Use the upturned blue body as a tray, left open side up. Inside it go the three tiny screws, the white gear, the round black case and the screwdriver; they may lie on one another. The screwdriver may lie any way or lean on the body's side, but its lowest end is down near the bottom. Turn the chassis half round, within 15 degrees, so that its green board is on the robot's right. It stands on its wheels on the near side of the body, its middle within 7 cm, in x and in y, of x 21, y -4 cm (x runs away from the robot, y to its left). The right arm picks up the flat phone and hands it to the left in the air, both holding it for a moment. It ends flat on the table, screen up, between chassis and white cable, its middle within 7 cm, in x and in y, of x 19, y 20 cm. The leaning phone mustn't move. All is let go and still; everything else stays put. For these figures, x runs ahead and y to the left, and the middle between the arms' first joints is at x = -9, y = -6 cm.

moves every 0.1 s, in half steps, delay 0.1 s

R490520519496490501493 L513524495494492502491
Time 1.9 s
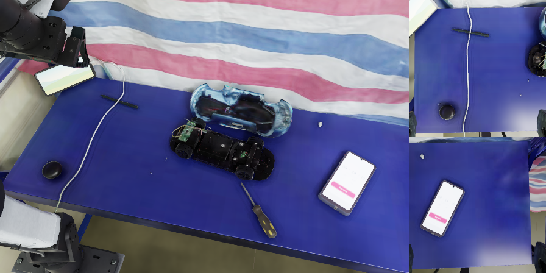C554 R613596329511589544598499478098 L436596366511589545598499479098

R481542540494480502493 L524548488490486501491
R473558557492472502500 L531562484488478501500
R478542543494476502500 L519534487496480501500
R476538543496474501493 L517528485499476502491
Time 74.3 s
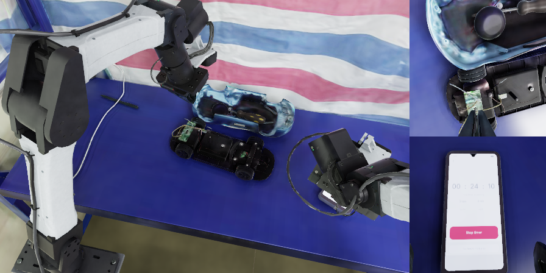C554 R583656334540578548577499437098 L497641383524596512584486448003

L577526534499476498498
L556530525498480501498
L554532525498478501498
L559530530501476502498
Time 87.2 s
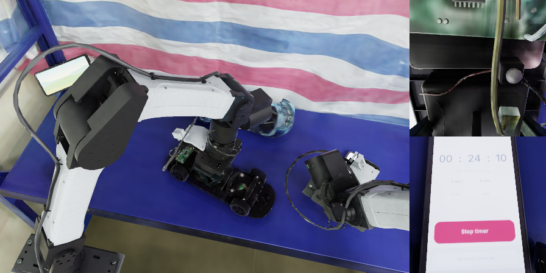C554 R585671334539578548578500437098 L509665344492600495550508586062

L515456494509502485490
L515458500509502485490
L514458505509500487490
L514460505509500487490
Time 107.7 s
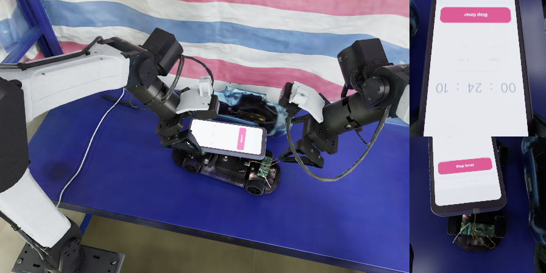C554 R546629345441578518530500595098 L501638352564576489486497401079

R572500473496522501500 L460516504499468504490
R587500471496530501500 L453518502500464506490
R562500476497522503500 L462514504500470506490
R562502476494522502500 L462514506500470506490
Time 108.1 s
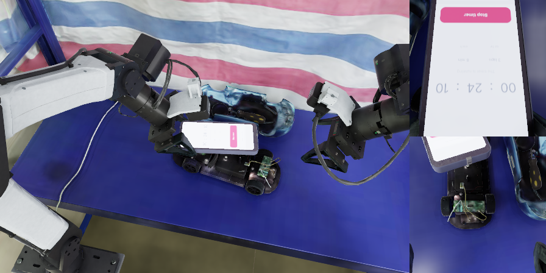C554 R556627343443578526540499592098 L497639352565576496497497400079

R571506471492524502500 L458518507499466504490
R587504471492530502500 L452520506500462506490
R560502476497522503500 L462516506500470506490
R556502475497520503500 L462516506500470506490
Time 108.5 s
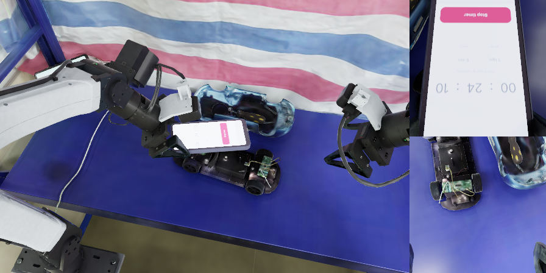C554 R569625341448578534555500584098 L492640352565576505512497401079

R565504473495524503500 L458520507502466506490
R583502470495530503500 L452520506502462506490
R556504475497520503500 L461516508502470506490
R524506481497508503500 L453520510500462506490
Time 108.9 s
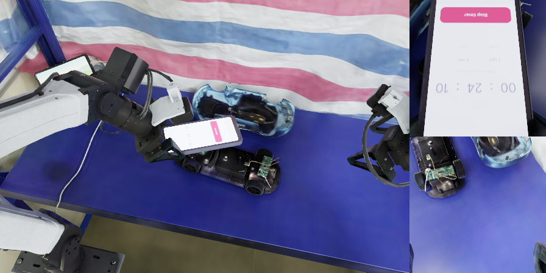C554 R581624338454578542567500575098 L488641351563576514525496403079

R502510485 L445524510500454506490
R500512485495500503500 L432528509500446506490
R500512485495502503500 L431526512500442506490
R503512487495502503500 L429528512500440508490
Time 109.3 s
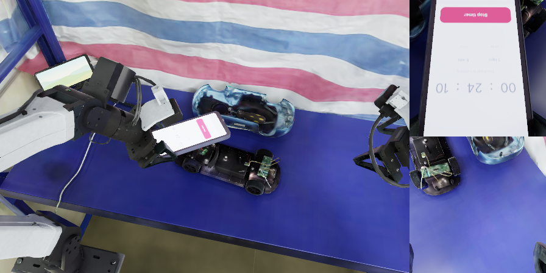C554 R581624338453578541566500575098 L481643351560576526544496410079

R501508489 L426528511500438508490
R500504494 L423530514500438508490
R499502496 L422530516500436508490
L422536516502436508490
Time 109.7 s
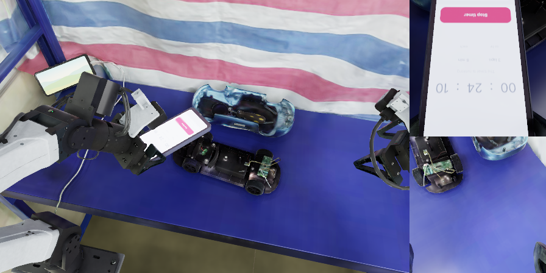C554 R581625337453578540567502574098 L473645350551577539565495424079

L421542514502436508490
L421560514502436508490
L421574514500438508490
L435564511501450510490
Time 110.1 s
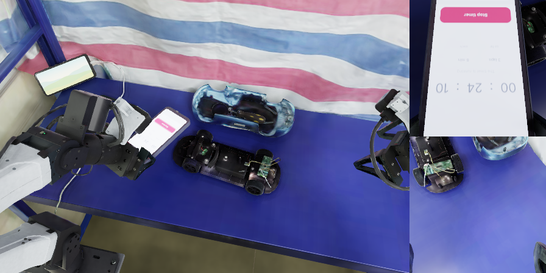C554 R581625337453578540567502574098 L465652351540577550582495442079

L440570509501458510490
L448574514504462509490
L451572509503466510490
L454572500495472512490
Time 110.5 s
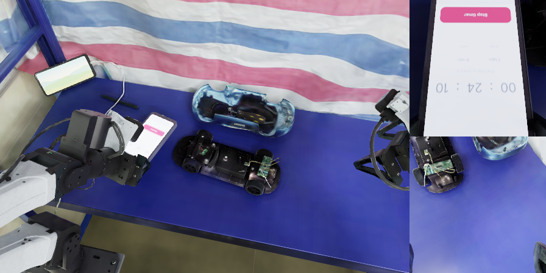C554 R581625337453578540567502574098 L461660352534576556588495453079

L461562502497480513490
L466550505501484512490
L467546500499486513490
L467536498499486513490
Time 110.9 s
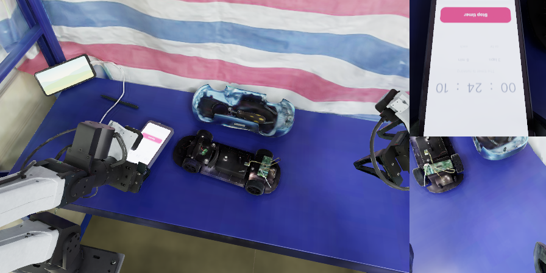C554 R581625337453578540567502574098 L460668351532577556590494456079

L467524500499486513490
L468518504501486512490
L470516504503486512490
L470514504503486512521
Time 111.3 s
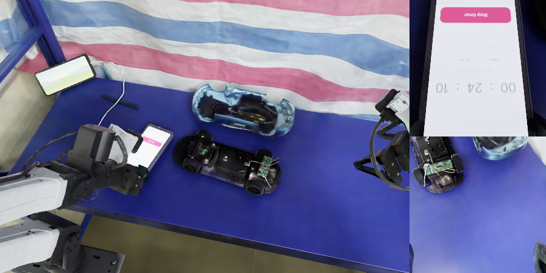C554 R581625337453578540567502574098 L460670351532577555590494457079

L470514504501486512521
L474512503501488510518
L477514498498490509500
L482514496498494507500
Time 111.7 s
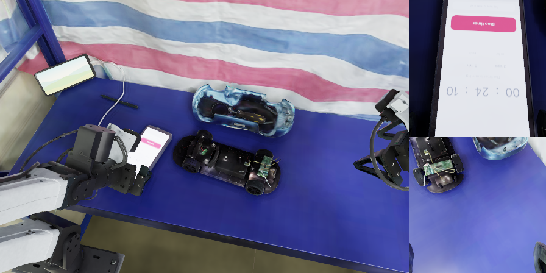C554 R581625337453578540567502574098 L457670352527577558592498461098

L490512494
L495476497
L495446495
L501430504
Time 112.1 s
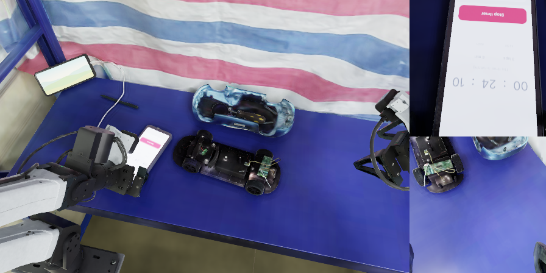C554 R581625337453578540567502574098 L455671349522581554593500462098

L504404524509500496500
L504388530509502496500
L503396528509502494500
L501394527509506494500
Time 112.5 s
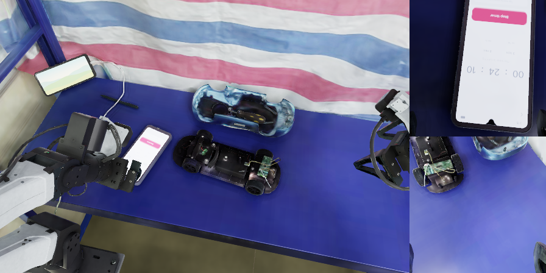C554 R581625336453578540567502574098 L453659350519582553594500466098

L499400519505508497500
L501400518507510496500
L509422518511512493500
L508434514509512494500
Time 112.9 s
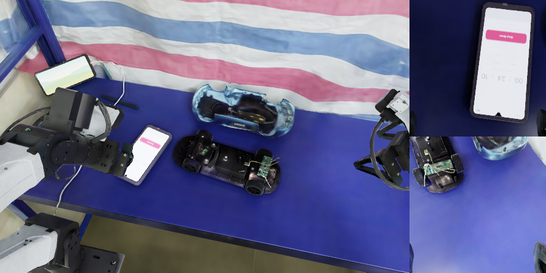C554 R581625336453578540567502574098 L450649352518583552594501467098

L508440508505512495500
L509434512505510495500
L510440514507510494500
L511450512505510495500
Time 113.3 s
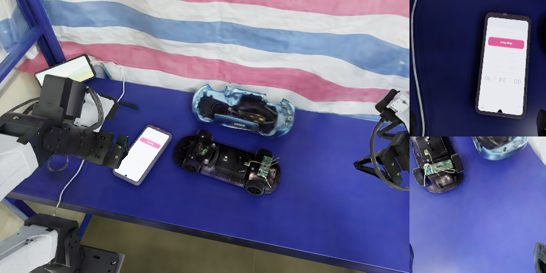C554 R581625336453578540567502574098 L448644352518584551594500466098

L510454508505510495500
L510454508505510495500
L511454510505508495500
L511454510505508495500
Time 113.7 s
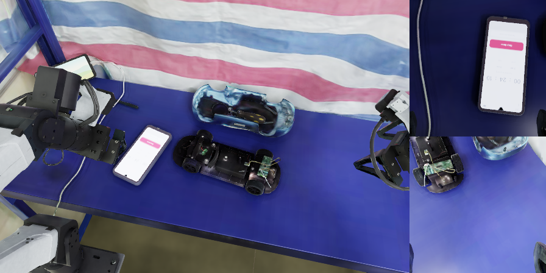C554 R581625336453578540567502574098 L447641352518585550594500466098

L512460507505508495500
L512466507507508496500
L514470507507510494500
L514472507505508495500
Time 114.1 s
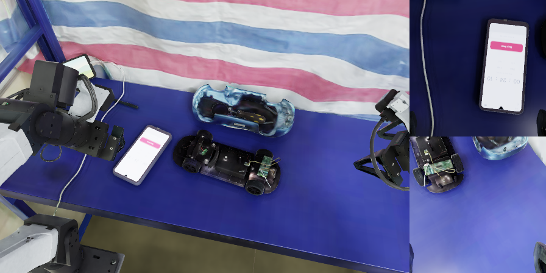C554 R581625336453578540567502574098 L447639353518585550594500466098

L514472507505508495500
L514472507507508494500
L512478505505508497500
L509486502503506497500
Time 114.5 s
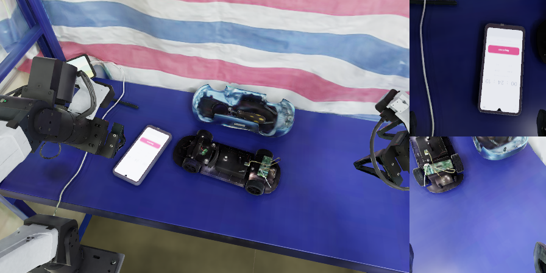C554 R581625336453578540567502574098 L448637353520584551593499464098

L504490501
L502496499
hold
hold
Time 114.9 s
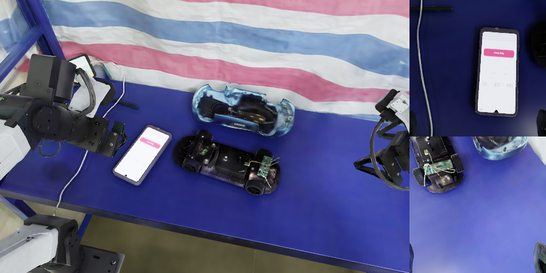C554 R581625336453578540567502574098 L449636353522583551593499462098

hold
hold
hold
hold
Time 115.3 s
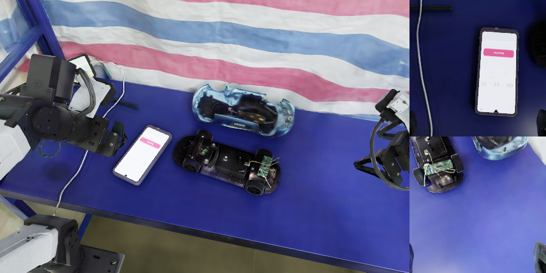C554 R581625336453578540567502574098 L449636353522583551593499462098

hold
hold
hold
hold
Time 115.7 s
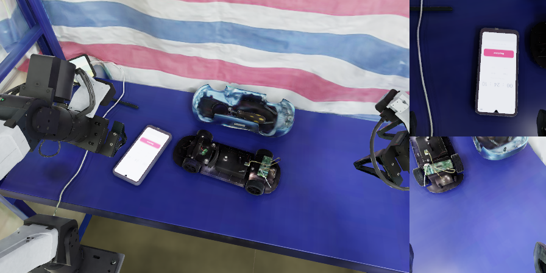C554 R581625336453578540567502574098 L449636353522583551593499462098

hold
hold
hold
hold
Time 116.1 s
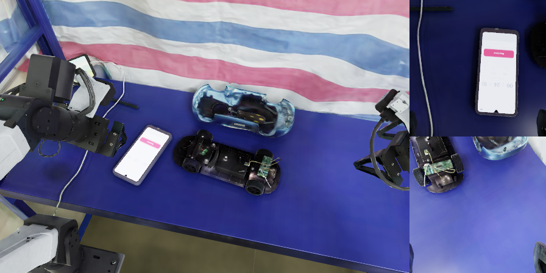C554 R581625336453578540567502574098 L449636353522583551593499462098

done
